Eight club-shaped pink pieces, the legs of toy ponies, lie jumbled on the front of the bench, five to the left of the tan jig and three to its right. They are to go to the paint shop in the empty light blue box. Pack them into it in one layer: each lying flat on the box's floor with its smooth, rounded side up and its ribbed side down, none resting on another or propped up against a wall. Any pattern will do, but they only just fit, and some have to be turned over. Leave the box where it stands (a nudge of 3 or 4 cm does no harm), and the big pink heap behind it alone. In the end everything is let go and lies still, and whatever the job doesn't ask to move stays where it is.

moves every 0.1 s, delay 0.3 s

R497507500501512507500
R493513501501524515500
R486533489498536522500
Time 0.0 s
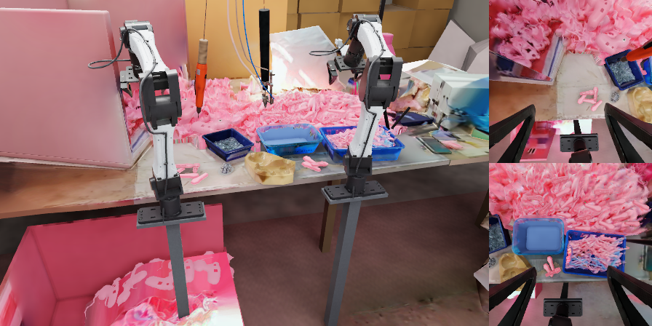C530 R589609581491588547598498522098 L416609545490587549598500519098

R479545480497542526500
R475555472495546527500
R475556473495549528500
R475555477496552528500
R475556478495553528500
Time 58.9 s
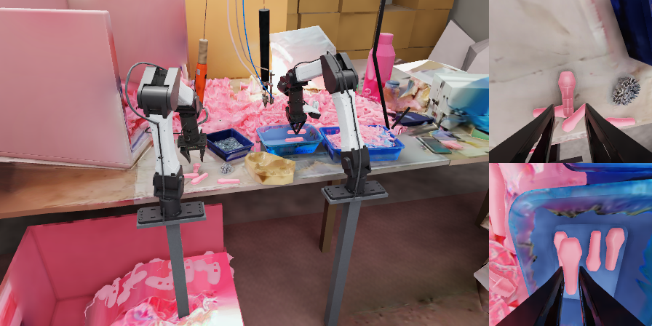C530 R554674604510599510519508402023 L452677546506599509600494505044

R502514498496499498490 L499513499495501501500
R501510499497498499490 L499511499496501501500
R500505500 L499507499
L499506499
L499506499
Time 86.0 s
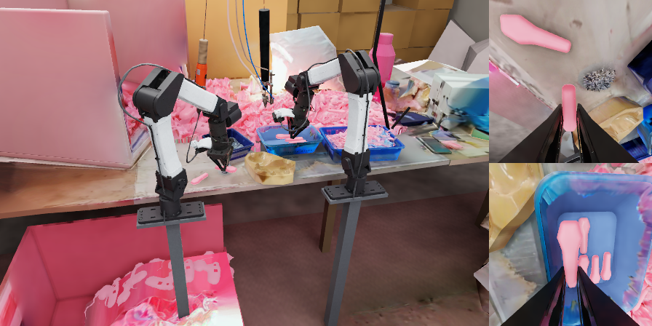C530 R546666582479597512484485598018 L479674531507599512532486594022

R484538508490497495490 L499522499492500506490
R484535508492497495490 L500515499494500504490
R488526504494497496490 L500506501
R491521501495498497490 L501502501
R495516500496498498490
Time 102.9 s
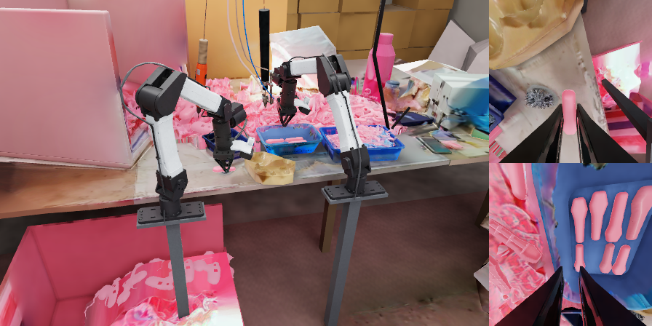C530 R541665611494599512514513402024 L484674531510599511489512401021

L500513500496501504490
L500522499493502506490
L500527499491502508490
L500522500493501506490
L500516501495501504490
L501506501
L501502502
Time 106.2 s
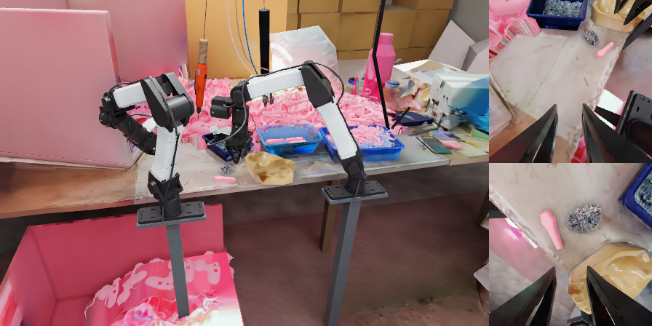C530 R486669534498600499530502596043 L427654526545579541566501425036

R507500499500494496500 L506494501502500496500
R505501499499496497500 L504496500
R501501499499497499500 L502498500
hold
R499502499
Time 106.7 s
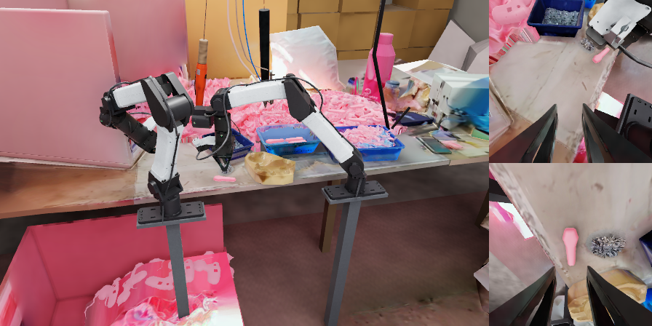C530 R482671531504600500513499599043 L429652527549576542566500425036

R500502499
R500502499
R500502499
R500502499
hold
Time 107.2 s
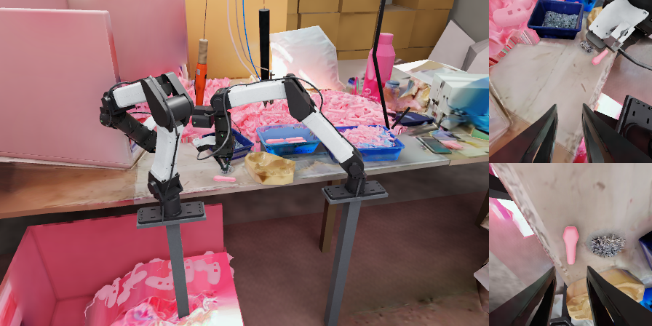C530 R482671531504600500511499599043 L429652527549576543566500425036

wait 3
R500506500500501499500
R500510500500501498500
R500519499500502496500
R500525499499502495500
R499524499499502495500
R497520500500502497500
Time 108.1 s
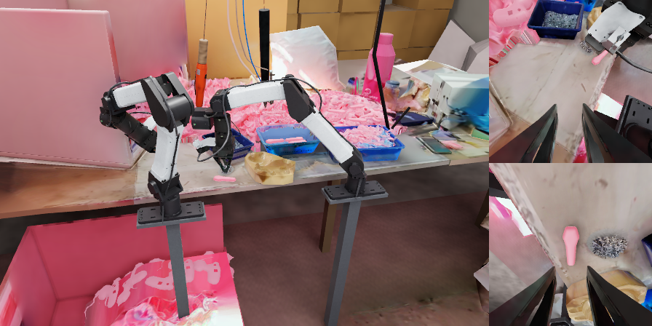C530 R483674531507600500511499599043 L429651527549576543566500425036

R496513500500502499500
R496509500500502499500
R495505500
R495503500
R498501500
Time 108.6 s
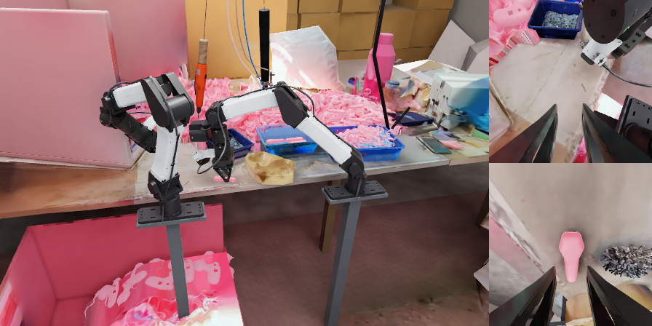C530 R483683530513599499511500599043 L429651527549576543566500425036

hold
hold
hold
R500499499500502500460
R500499499500501500460
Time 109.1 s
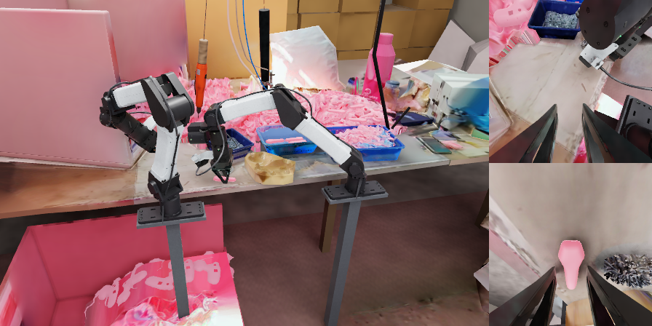C530 R482684531513599499511500599043 L429651527549576543566500425036

R501499499500501500477
R501499499500501500477
R501499499500500500477
hold
hold
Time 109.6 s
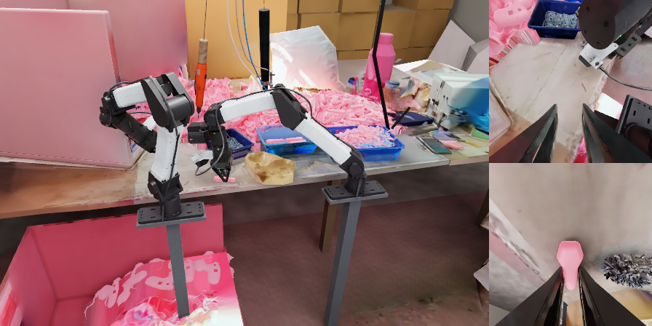C530 R482684531513599499513500599023 L429652527549576543566500425036

R500493499501500501490
R499487499501501503490
R500472500502509507490
R500457501502516510490
R514444502503531511490
R525438503502543512490
R544443504501556508490
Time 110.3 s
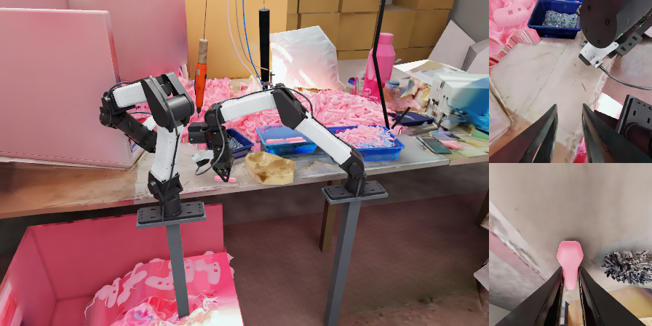C530 R484682530513599499519499598023 L429652527549576543566500425036

R550450507500564507490
R553456508499568505490
R555459506498569504490
R550458506497568506490
R549459506497567507490
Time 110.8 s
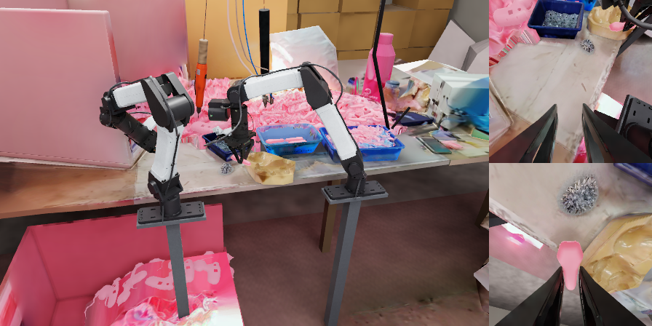C530 R501662531505600497573499568023 L429652527549576543566500425036

R545466519496566509490
R542475531495565511490
R542488551494566512490
R540497563494566514490
R538502570496565517490
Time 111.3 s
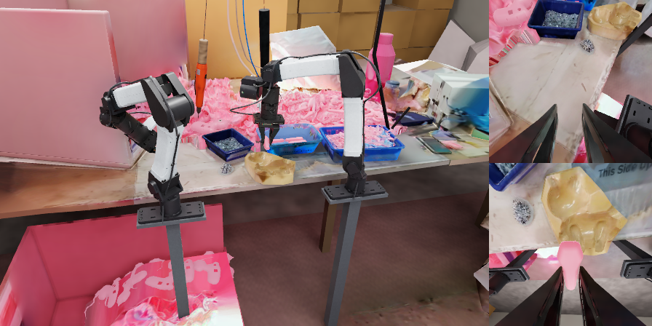C530 R521648538491599494599508491023 L429652527549576543566500425036

R536502573498563518490
R532502573500558518490
R530502574502553517490
R508511569501539513490
R488521565499526508490
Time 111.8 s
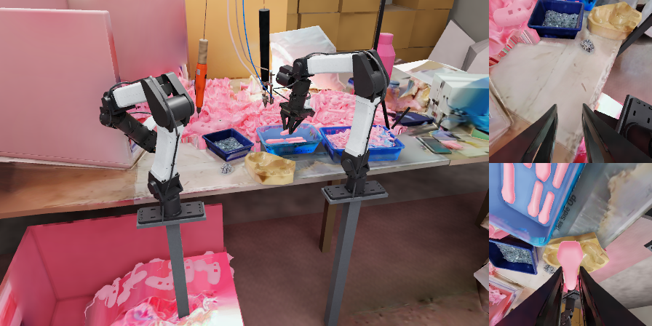C530 R540650562477597500561514422023 L429652527549576543566500425036

R464530564498513505490
R452528566499506504490
R456518556502502504490
R463511544503501504490
R479502524504501503490
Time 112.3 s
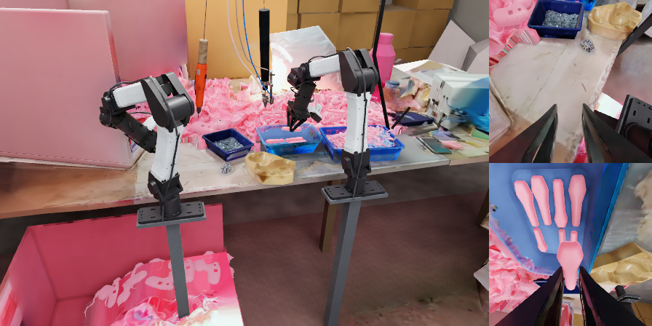C530 R541662590472596505519511403023 L429652527549576543566500425036

R489496513503500502490
R494495506503500501490
R495495505
R496497504
R496497504
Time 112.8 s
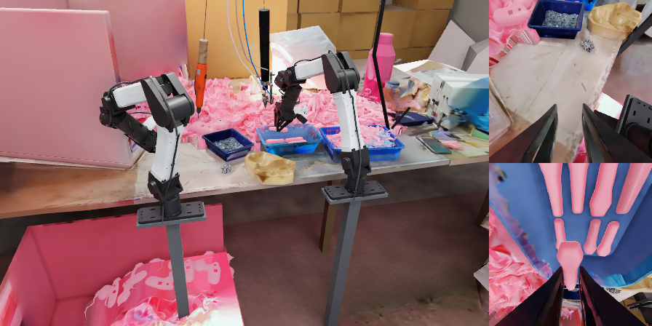C530 R533665600470595507518513403023 L429652527549576543566500425036

R497497503
R498498503
R499499502
R499499502
R499499502
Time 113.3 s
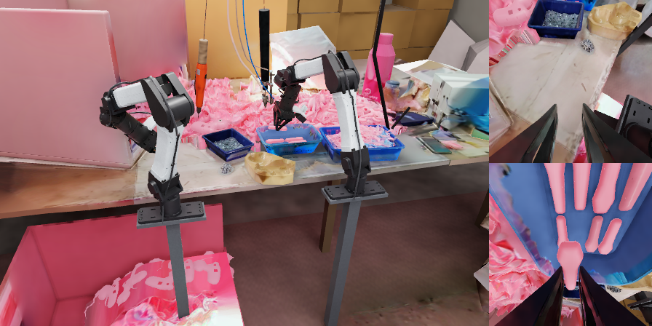C530 R532665600469595507518514403023 L429652527549576543566500425036

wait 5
R500506500498500500490
R500511499497499499490
R499524499495499497490
R500533498493499496490
R500535497492499496490
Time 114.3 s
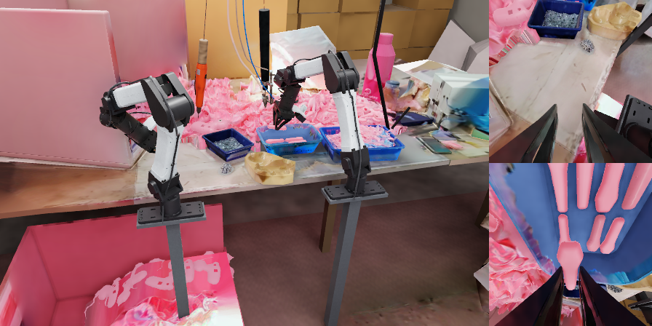C530 R531665601469595508519514403023 L429652527549576543566500425036

R500533496492498496490
R500525496494499497490
R501519496495499498490
R501513495496499498490
R502510495497499498490
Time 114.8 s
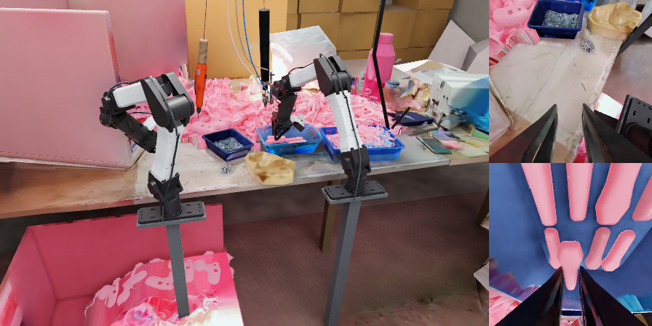C530 R531678601474597499519504402023 L429652527549576543566500425036

R502506496
R502504496
R502503496
R502503496
R502503496
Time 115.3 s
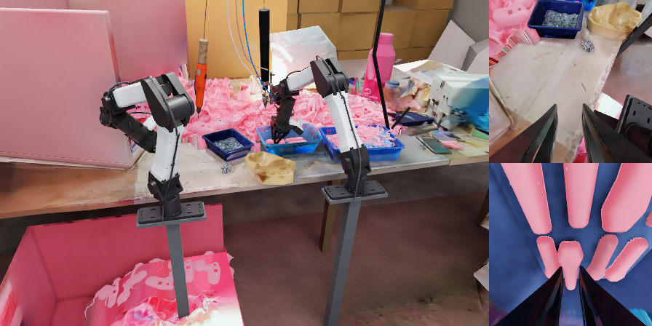C530 R531682600475597496520501402023 L429652527549576543566500425036

R502503496
R502503496
R502503496
R502503497
R502502497
R502502497
R501501497
R501501498
hold
hold
R500500499500500500514
R500500499500500500505
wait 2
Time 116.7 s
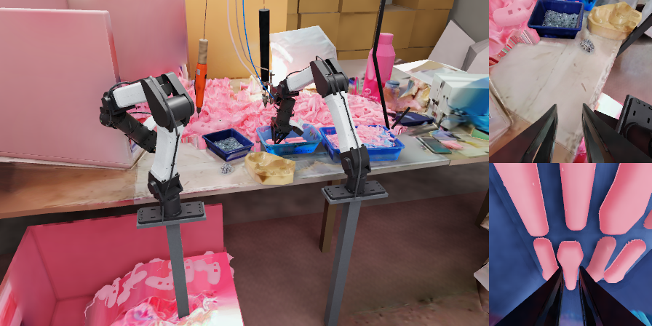C530 R531682600476597495520500402024 L429652527549576543566500425036

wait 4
R500498501
R499492502502500502500
R498486503503500502500
R498472505507497504500
R499457508512494505500
R511446504516484502500
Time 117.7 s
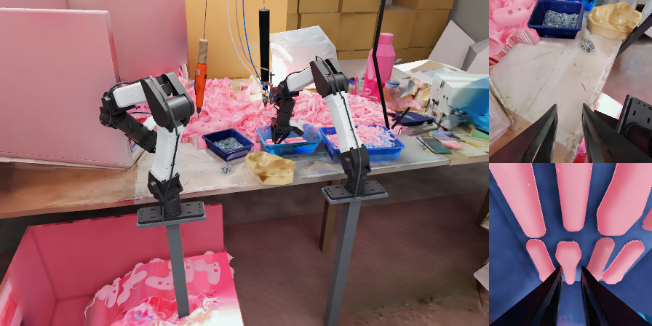C530 R532683599476597494520499402028 L429652527549576543566500425036

R523442499518476499500
R549454483513467490500
R570466470507461483500
R569468461503458479500
R557463457501456478500
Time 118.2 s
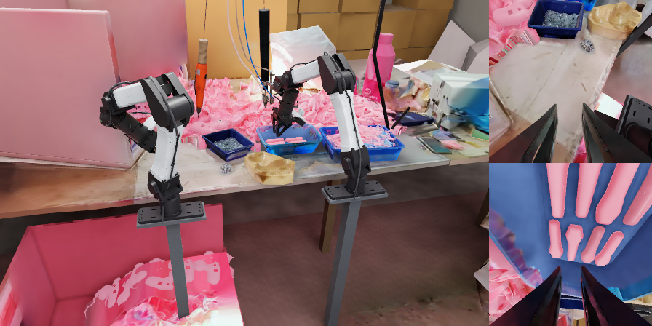C530 R535667598474597504540514409028 L429652527549576543566500425036

R534463464501462482500
R521468470501469486500
R513479483501480491500
R509484494502489495500
R506487501503495498500
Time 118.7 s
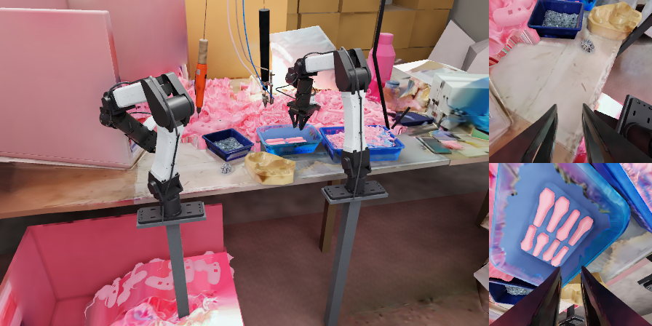C530 R553657584496600498577502437028 L429652527549576543566500425036

R504487503504498499500
R502487505504499500500
R502487505505499501500
R501488505504500501500
R501492503503500501500
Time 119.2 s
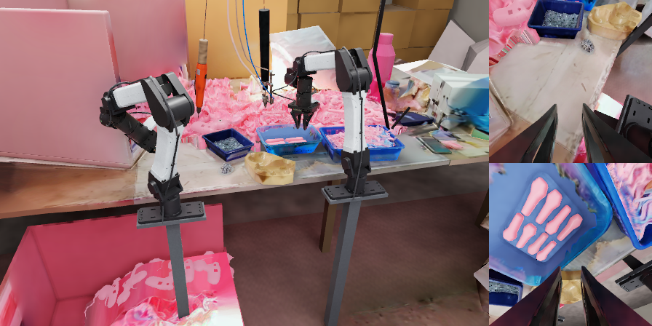C530 R555656581501600495583497444028 L429652527549576543566500425036

R500496502
hold
hold
hold
hold
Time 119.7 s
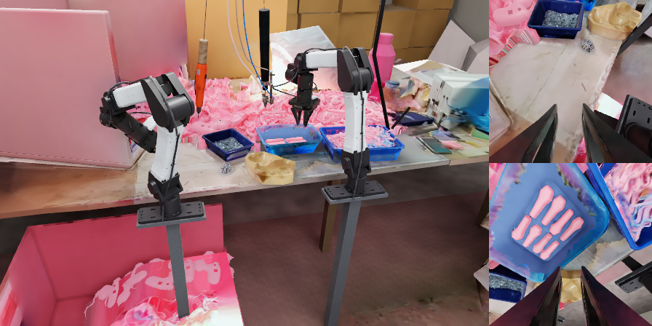C530 R555653582500600499584500445028 L429652527549576543566500425036

hold
hold
hold
hold
hold
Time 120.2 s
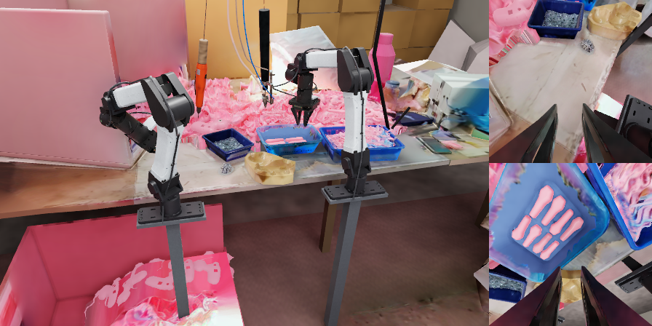C530 R555653582500600499584500445028 L429652527549576543566500425036

hold
hold
hold
hold
hold
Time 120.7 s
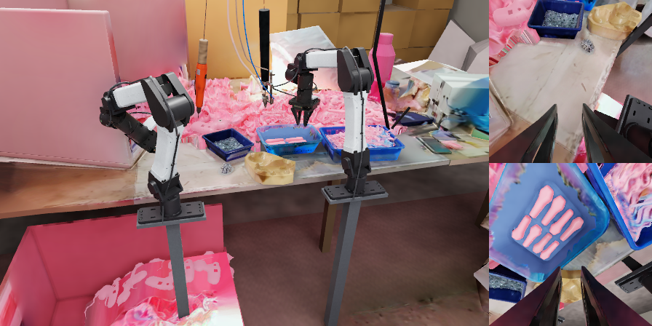C530 R555653582500600499584500445028 L429652527549576543566500425036

done
